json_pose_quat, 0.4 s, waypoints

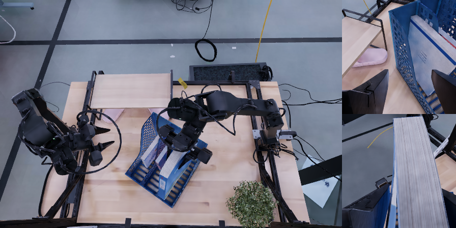R -167 -23 373, -68 43 -59, 55 84 -2, 39. L -67 217 323, 38 -72 -59, -89 -46 -2, 43. Camera -310 -36 1041, 42 4 -91, 2 -100 -3
{"right": {"position": [-0.167, -0.023, 0.373], "rotation": [0.436, -0.258, -0.854, -0.122], "gripper": 0.039}, "left": {"position": [-0.067, 0.217, 0.323], "rotation": [0.230, 0.758, -0.468, 0.393], "gripper": 0.043}}

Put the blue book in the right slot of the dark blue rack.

{"right": {"position": [-0.170, -0.023, 0.266], "rotation": [0.257, -0.275, -0.924, -0.067], "gripper": 0.000}, "left": {"gripper": 0.044}}
